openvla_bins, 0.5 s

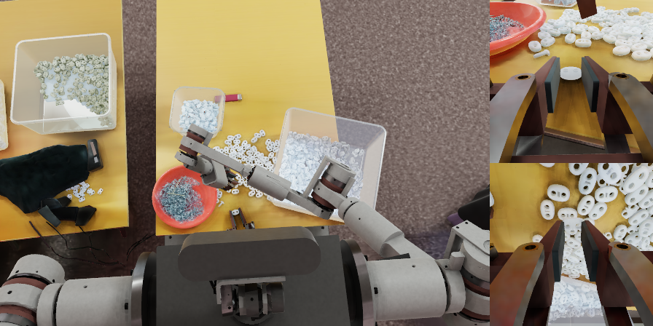R -36 51 1297, 34 19 92, -26 -92 29, 16. L -26 158 1298, -27 -73 63, 96 -28 8, 21. Camera 1302, -1 -30 -95

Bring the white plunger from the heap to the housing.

129 140 124 130 150 195 36 128 127 127 129 127 130 51
